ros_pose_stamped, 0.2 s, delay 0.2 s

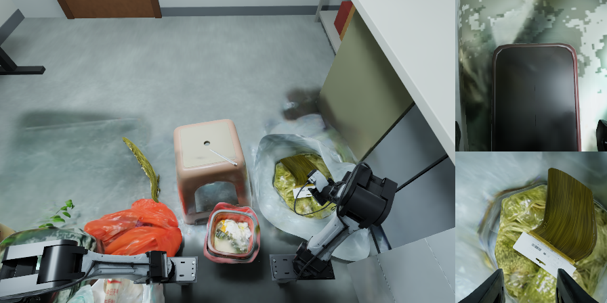R 316 -356 362, 62 23 -75, 61 -74 28, 40. L -62 698 391, 6 50 -87, 100 -9 2, 98. Camera -107 20 1297, 55 -1 -84, -2 -100 0
right_pose: {position: {x: 0.3158, y: -0.3555, z: 0.3617}, orientation: {x: 0.865, y: 0.358, z: 0.351, w: 0.014}}
right_gripper: {position: 0.0396}
left_pose: {position: {x: -0.0619, y: 0.6978, z: 0.3911}, orientation: {x: -0.710, y: -0.654, z: -0.197, w: 0.170}}
left_gripper: {position: 0.0975}

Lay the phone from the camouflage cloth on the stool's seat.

right_pose: {position: {x: 0.3307, y: -0.3450, z: 0.4353}, orientation: {x: 0.870, y: 0.332, z: 0.363, w: 0.005}}
right_gripper: {position: 0.0302}
left_pose: {position: {x: -0.0559, y: 0.6860, z: 0.3720}, orientation: {x: -0.710, y: -0.659, z: -0.196, w: 0.150}}
left_gripper: {position: 0.0982}
